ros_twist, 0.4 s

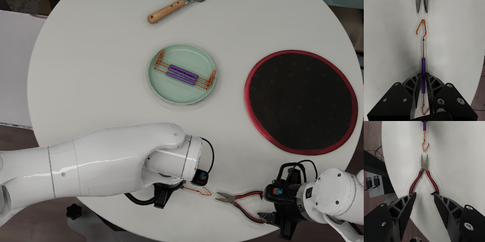R 266 -228 31, 9 33 -94, 96 -26 0, 44. L 325 -7 14, 0 0 -100, -96 27 0, 7. Camera 148 0 865, 36 -5 -93, -2 -100 5

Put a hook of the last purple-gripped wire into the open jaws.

right_twist: {linear: {x: 0.000, y: 0.000, z: 0.000}, angular: {x: 0.00, y: 0.00, z: 0.00}}
right_gripper: {position: 0.047}
left_twist: {linear: {x: -0.001, y: -0.003, z: 0.000}, angular: {x: 0.00, y: 0.01, z: 0.00}}
left_gripper: {position: 0.000}
